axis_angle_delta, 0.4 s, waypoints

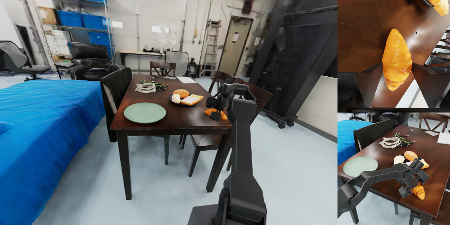R 581 -248 30, 51 -22 -83, 66 -52 54, 59. Camera -110 203 417, 86 -16 -48, -14 -99 8

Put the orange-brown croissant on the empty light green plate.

position: -3.0 9.3 5.4; rotation: 0.04 -0.02 1.00 10.3; gripper: 5.6
